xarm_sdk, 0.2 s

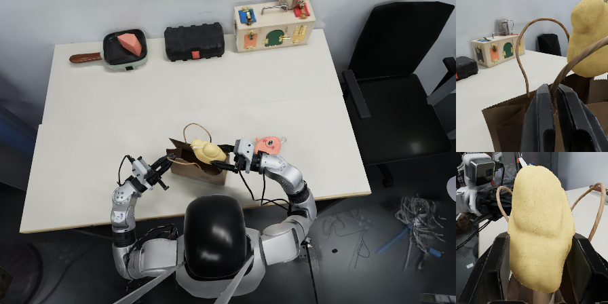R 260 0 229, 30 95 -4, 95 -30 -10, 38. L 275 126 199, 60 -80 6, -80 -60 0, 4. Camera -38 -23 976, 38 -2 -93, -8 -100 -1
right.set_servo_cartesian([260.1, -0.1, 229.0, -109.3, -83.7, 2.0])
right.set_gripper_position(400)
left.set_servo_cartesian([274.8, 126.3, 199.1, 3.7, -86.4, 123.3])
left.set_gripper_position(42)

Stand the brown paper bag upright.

right.set_servo_cartesian([268.7, 23.6, 218.3, -128.3, -80.3, 20.7])
right.set_gripper_position(388)
left.set_servo_cartesian([274.7, 126.3, 199.3, 4.1, -86.3, 123.0])
left.set_gripper_position(0)
